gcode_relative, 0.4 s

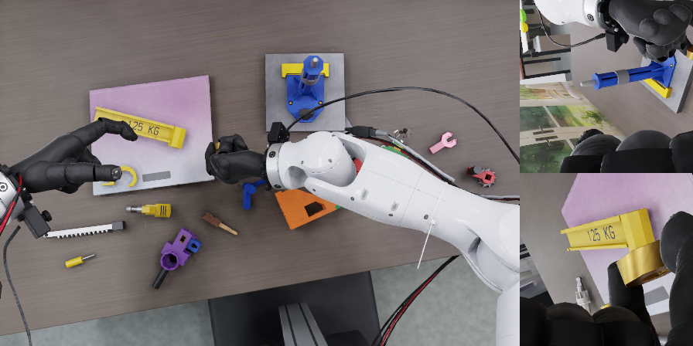R 494 104 129, 34 17 -92, -2 -98 -19, 26, tips 11 -123 195, 13 -164 191, -3 -123 118, 10 -123 107, 23 -120 99. L 450 239 387, -28 -96 -6, 66 -15 -74, 74, tips -50 97 200, -42 187 201, -27 122 116, -12 121 111, 6 120 104. Camera 347 50 1167, 8 -1 -100, -16 -99 0

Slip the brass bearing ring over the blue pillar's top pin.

T1 G91 G1 X13.7 Y-42.6 Z33.5 A7.3 B10.2 C-9.8 S0.0
T2 G91 G1 X0.0 Y0.0 Z0.0 A0.0 B0.0 C0.0 S74.8
